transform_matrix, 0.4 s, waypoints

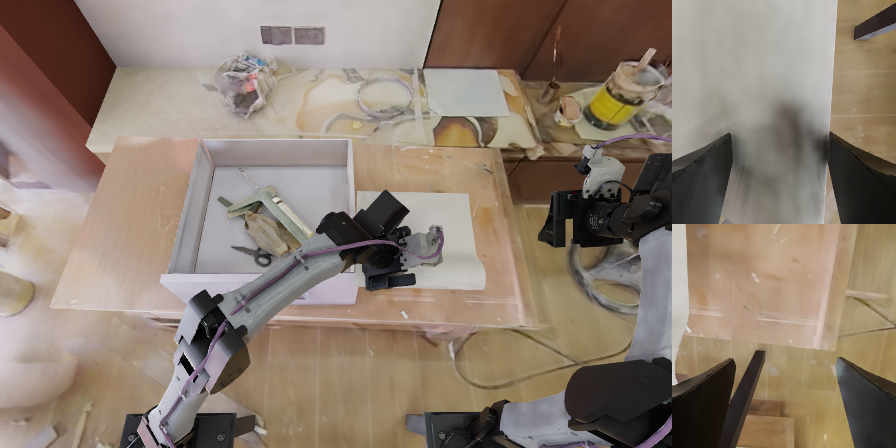R 357 -454 354, 52 6 -85, 7 -100 -2, 75. L 316 -123 251, 0 -60 -80, -100 2 -1, 66. Camera 63 0 977, 45 -1 -89, 0 -100 1
right matrix: 0.849 0.072 0.523 0.357 0.049 -0.997 0.058 -0.454 0.526 -0.024 -0.850 0.354; gripper: 0.075
left matrix: -0.021 -1.000 -0.005 0.316 -0.803 0.020 -0.596 -0.123 0.596 -0.009 -0.803 0.251; gripper: 0.066

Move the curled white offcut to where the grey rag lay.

right matrix: 0.830 0.085 0.551 0.359 0.064 -0.996 0.056 -0.456 0.554 -0.011 -0.833 0.367
left matrix: -0.131 -0.988 -0.080 0.302 -0.795 0.153 -0.587 -0.165 0.592 -0.013 -0.806 0.227; gripper: 0.026
